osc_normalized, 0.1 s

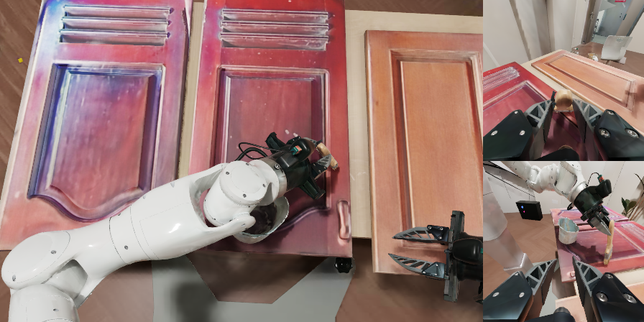R 289 -244 210, 9 85 -53, 99 -11 0, 27. L 467 -98 165, 55 -63 -55, -73 -68 5, 27. Camera 176 27 1001, 29 3 -96, 11 -99 0

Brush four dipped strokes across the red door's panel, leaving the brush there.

[0.000, 0.000, 0.000, 0.000, 0.000, 0.000, 0.32, 0.018, -0.010, 0.066, 0.107, -0.008, -0.065, 1.00]
